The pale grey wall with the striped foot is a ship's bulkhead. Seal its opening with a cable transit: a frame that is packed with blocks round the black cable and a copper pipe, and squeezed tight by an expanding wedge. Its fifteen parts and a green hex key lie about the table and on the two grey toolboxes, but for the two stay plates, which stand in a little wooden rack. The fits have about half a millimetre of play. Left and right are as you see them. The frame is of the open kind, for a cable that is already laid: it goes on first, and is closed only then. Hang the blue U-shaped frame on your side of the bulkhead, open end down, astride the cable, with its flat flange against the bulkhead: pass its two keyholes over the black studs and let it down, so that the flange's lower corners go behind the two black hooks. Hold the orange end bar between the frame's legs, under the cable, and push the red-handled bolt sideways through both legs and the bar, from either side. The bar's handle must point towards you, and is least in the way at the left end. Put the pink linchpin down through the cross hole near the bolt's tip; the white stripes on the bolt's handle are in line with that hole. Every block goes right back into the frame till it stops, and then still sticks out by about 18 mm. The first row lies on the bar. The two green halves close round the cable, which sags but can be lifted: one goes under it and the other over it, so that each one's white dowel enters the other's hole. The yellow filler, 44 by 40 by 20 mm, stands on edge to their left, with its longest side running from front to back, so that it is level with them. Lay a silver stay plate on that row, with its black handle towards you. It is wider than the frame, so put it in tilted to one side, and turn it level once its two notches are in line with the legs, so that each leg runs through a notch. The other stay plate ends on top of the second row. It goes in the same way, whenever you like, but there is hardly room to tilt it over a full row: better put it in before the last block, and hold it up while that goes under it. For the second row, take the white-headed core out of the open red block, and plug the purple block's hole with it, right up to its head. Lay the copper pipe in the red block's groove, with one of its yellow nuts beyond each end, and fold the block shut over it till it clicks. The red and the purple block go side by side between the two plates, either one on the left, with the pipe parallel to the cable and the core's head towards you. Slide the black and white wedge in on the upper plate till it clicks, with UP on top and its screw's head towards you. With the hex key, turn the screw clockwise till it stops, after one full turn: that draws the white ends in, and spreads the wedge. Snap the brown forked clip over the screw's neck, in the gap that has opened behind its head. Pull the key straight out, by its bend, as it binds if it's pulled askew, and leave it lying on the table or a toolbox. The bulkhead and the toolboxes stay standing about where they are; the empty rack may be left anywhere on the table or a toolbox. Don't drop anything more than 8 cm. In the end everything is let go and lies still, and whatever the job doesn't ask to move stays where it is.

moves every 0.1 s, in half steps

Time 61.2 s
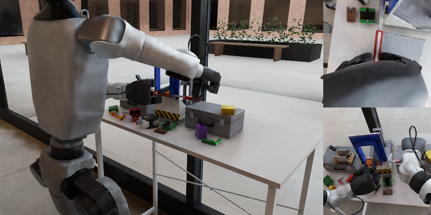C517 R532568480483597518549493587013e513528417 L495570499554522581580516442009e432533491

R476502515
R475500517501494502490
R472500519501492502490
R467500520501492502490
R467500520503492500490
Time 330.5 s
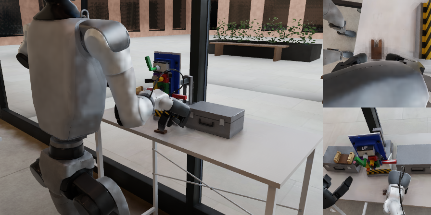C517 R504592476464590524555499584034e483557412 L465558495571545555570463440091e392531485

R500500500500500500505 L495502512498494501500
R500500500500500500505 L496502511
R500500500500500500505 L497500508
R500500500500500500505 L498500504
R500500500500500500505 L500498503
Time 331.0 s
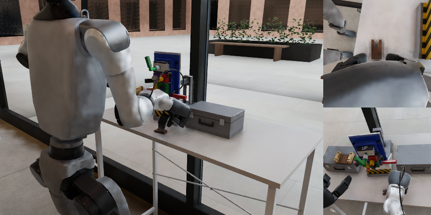C517 R504592476464590524555499584034e483557412 L465558496569545556572463441091e392531486

R500500500500500500505
R500500500500500500505
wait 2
R498506501
R497512503
R496514501
R494514502
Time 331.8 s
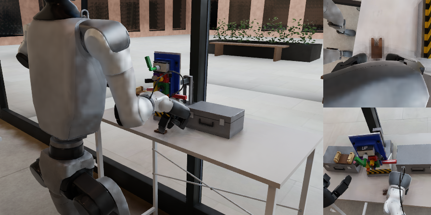C517 R504594476465590524555499583035e483557412 L465558496569545556572463442091e392531486

R494514505
R494516505
R497510503
hold
hold
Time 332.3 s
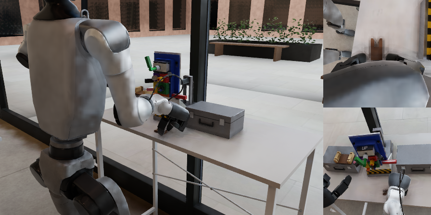C517 R504596476465590524555499583036e482557413 L465558496569545556572463442091e392531486

hold
R496502501494500505489
R496504501488500508489
R496504501490502506492
R496504501495500504495
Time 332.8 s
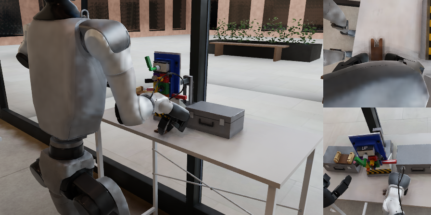C517 R504596476462590520556505583030e483557414 L465558496569545556572463442091e392531486

hold
hold
hold
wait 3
R498500501500500500472
R497500503500500500472
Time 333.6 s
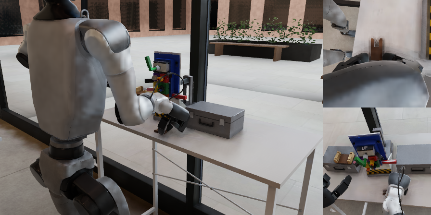C517 R504596476462590520556505583024e483557414 L465558496569545556572463442091e392531486

R497500503500498500476
R498500501500498500480
R497500503500498500480
R498500501500500500480
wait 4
R497492500
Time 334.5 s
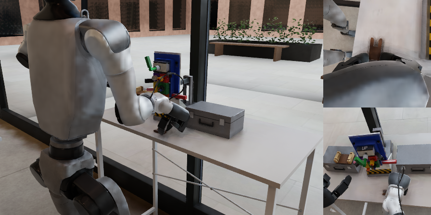C517 R504596476462590520556505583023e483557414 L465558496569545556572463442091e392531486

R500484497
R498462494
R499444490
R501456492
R500474497
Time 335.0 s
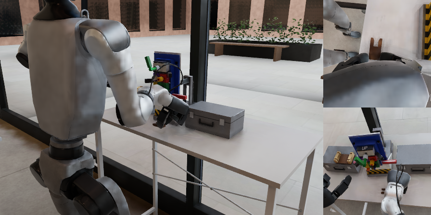C517 R503589475461590520555506583023e484557413 L465558496569545556572463442091e392531486

R502492499
R502496499
R502496499
R502496499
hold
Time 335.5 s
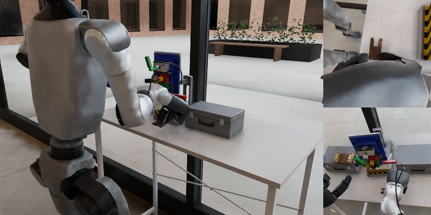C517 R503589475461590520556505583023e484557412 L465558496569545556572463442091e392531486

hold
hold
hold
R497474487498488486490
R490450474495476470490
R486416462493460453490
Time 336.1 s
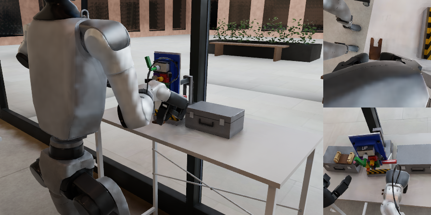C517 R502584472470594515548502588023e487556409 L465558496569545556572463442091e392531486

R479398457494450444490
R483386459493446440490
R484382463493444440490
R495376476493446440490
R504372480493446440490
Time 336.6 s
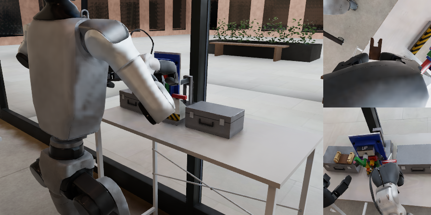C517 R501562464507600505512495599023e499549402 L465558496569545556572463442091e392531486

R510370496491448441490
R514374507488450444490
R511380530490450445490
R508388546488450444490
R500412558488450444490
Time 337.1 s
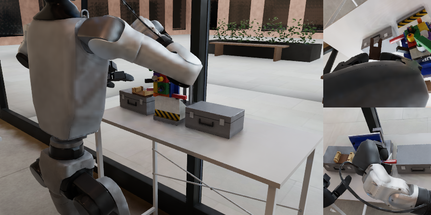C517 R502530470553584514466506594023e514528411 L465558496569545556572463442091e392531486

R497434561485452444490e512436550
R490456565485452444490e502450548
R487464570487452442490
R482476571488452441490
R481486572490452440490
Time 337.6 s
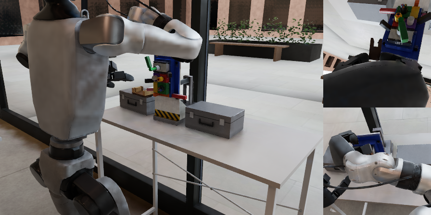C517 R496521483574559534441531574023e515516422 L465558496569545556572463442091e392531486

R478504569491460447490
R476516566493468456490
R481520551496480471490
R492516539500490482490
R495512531502496490490
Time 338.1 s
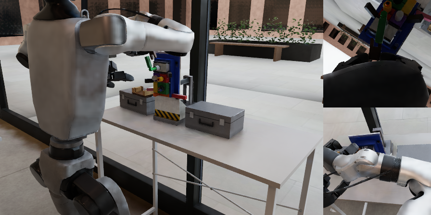C517 R488527495577537552437555554023e511514431 L465558496569545556572463442091e392531486

R494510529503496492490
R501500520503500495490
R508492512
R511486506504504502490
R509484508505504503490
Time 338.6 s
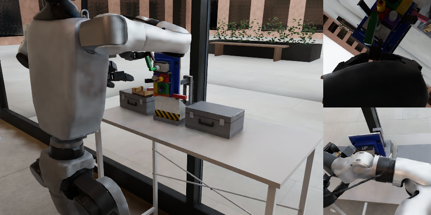C517 R487529498577534554438558552023e509515433 L465558496569545556572463442091e392531486

R509484508505504503490
R511486506504506505490
R507486505504504505490
R504490505
R501494502
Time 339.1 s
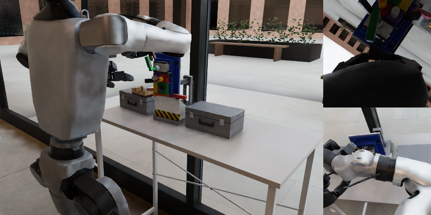C517 R488528498578534553438557554023e509515433 L465558496569545556572463442091e392531486

hold
hold
hold
hold
R506504500
R508508501
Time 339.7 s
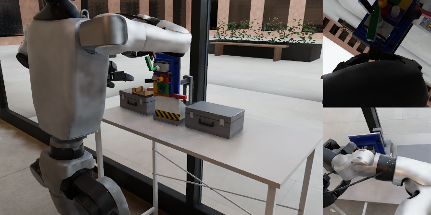C517 R488528498577534553438556555023e509514433 L465558496569545556572463442091e392531486

R511510501
R514514501497500497490
R514516501
R511520501
R510520499
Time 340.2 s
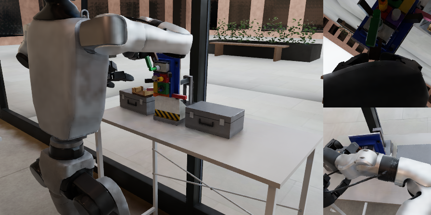C517 R490530499577535553437556554023e510515432 L465558496569545556572463442091e392531486

R509520498
R510518496
R507516496
R507514496
R506516495
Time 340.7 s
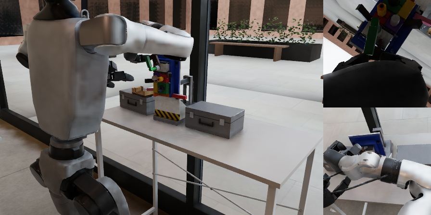C517 R492533498577535553437556554023e511517431 L465558496569545556572463442091e392531486

R506518495500500497490
R506518495
R503512497
R503508497
R502506499
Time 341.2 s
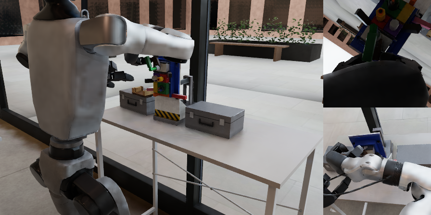C517 R492535498577535554437556554023e511518430 L465558496569545556572463442091e392531486

R502506499
R503504497
R500500500500500500490
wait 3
R500500500502498499490
R502502499504496499490
R504506499504496499490
R506508498
R507512496
R508516493
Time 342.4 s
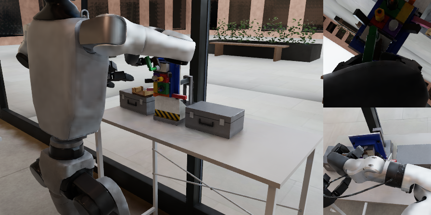C517 R492535498575533557436554554023e512519428 L465558496569545556572463442091e392531486

R509520492
R511526491
R509524492
R500500500500500500490
hold
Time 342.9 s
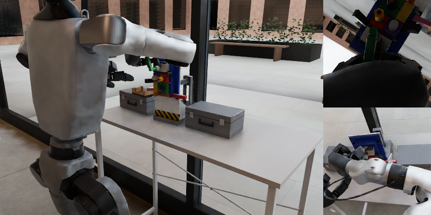C517 R492535497575532558435553555022e512520427 L465558496569545556572463442091e392531486

hold
hold
hold
R502500499
R502498496
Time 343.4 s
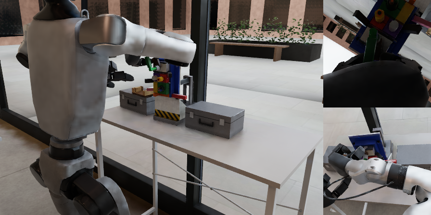C517 R493535497575532557436553555022e512520427 L465558496569545556572463442091e392531486

hold
hold
hold
hold
hold
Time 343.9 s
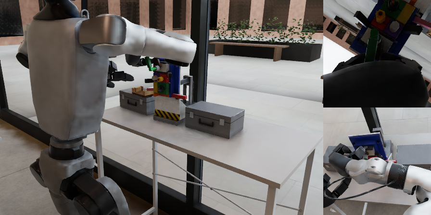C517 R493535497575533557435553555022e512520427 L465558496569545556572463442091e392531486

R503502500
R504506499
R506508498
R506512498
R507514496
R507518496
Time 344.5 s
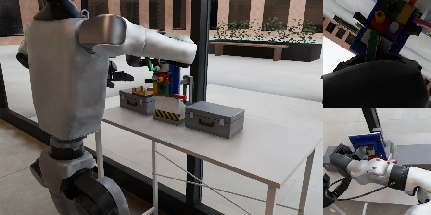C517 R493536497575533558435552555022e512521426 L465558496569545556572463442091e392531486

R509518495
R507514496
R506510498e505492493
R506508498e505490496
R505510496
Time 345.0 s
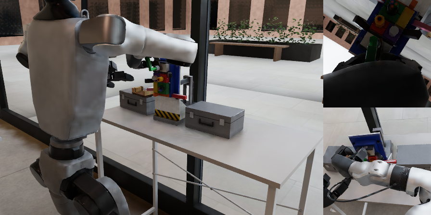C517 R494537496575532558435553555022e513520425 L465558496569545556572463442091e392531486

R506508498
R506508498
R506508498
R505508496
R503506497
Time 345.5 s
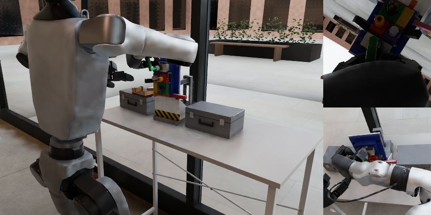C517 R494537496575532558435552555022e513520425 L465558496569545556572463442091e392531486

R503508497
R506510498
R503510497
R503510497
R503510497
R502510496
R502510496
R502510496
R503510497
R503510497
R503506497499500498517 L500500500500500500460
R500502497499500498517 L500500500500500500460
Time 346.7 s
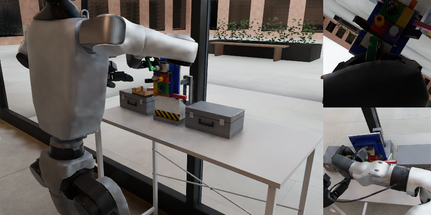C517 R494538496576532557436553555024e513520425 L465558496569545556572463442077e392531486

R500502497499500498514 L500502500500500500460
R491496502503498503509 L500500500500500500460
R486488505503496503507 L500500500500500500469
R482480507503496503506 L500500500500500500480
R478466508504496507506 L500502500500500500491
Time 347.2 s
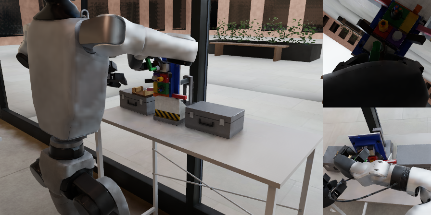C517 R495538496577532555438555556029e513519425 L465558496569545556572463442028e392531486

R475452508506498510506
R500440497511504528506 L516484488
R522434486515508545505 L531468478
R553424467520516562505 L554442458500500497500
R564418455523518572505 L566432445
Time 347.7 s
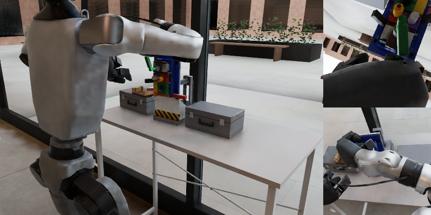C517 R504527491573548548434535566030e515516418 L471552493568546558573462443027e395531487

R575418443526520575505 L572422437499500496500
R574418438528520574505 L570420437
R563426445528518563505 L559432446500498500500
R553434454526516554505 L547442456
R527456476520508533505 L534476481
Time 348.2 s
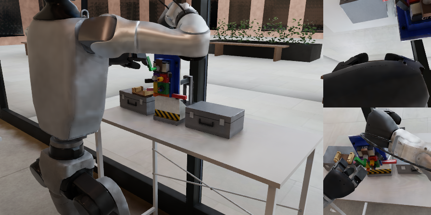C517 R520515478555571544440496580030e517512401 L485538482568546557573461444027e407535491

R508470493514502517505 L527500500
R495482504508498506505 L516510510
R497488505507498505505 L508504506
R498488504507498502505
R498490504507498502505 L502496499
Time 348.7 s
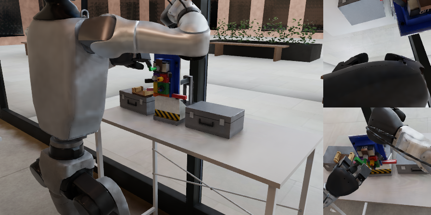C517 R520513477552572546441491580030e517512399 L487539483567545558574462444027e410536491

R498492504 L502496499
R500496503 L502496499
L502496499
L502496499
hold
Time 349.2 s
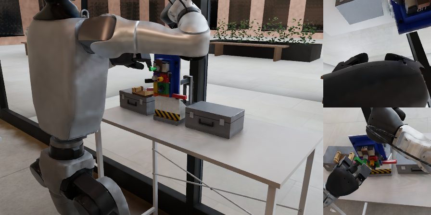C517 R520512478551571548440489580031e517512399 L487539483568545558574462444027e410536491

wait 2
L504502502500498500500
L510506505
L512510508504498502500
L511512509
L508510506
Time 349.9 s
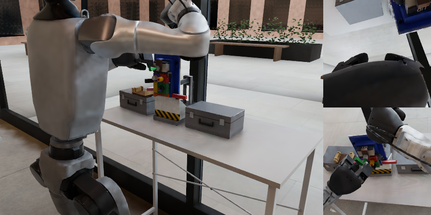C517 R520512478551571548440489580031e517512399 L489540483567545559574462444027e412537491

L508512506
L509512508
L511514509
L511516509e514494507
L508514506e514492507
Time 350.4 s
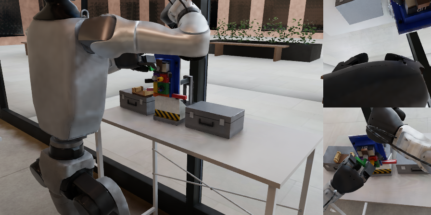C517 R520512478551571548440489580031e517512399 L492542485568544559574463443027e414537491

L504510505
L500508503
hold
hold
hold
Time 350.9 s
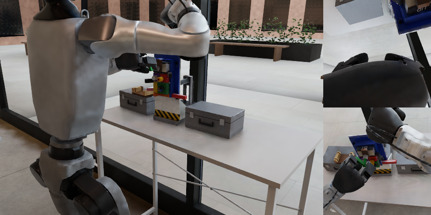C517 R520512478551572548440489580031e517512399 L492543485567545559574463444027e414536491

L501500502500498500474
L500500500500498500474
L500500500500498500484
L499500498502500499495
L499498498502500499495
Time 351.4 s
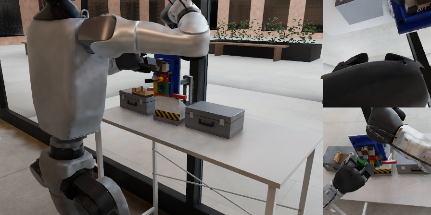C517 R520512478551572548440489580031e517512399 L492543485566545560575463445008e415536491

L499498498500500500495
hold
hold
hold
hold
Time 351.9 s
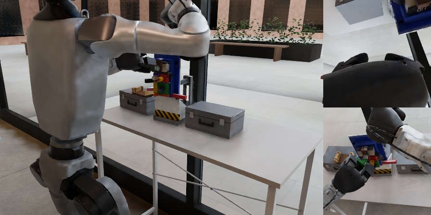C517 R520512478551572548440489580031e517512399 L492543485566545560575464445008e415536491

L498500494
L494500490
L494500490
L494500490
L492500488
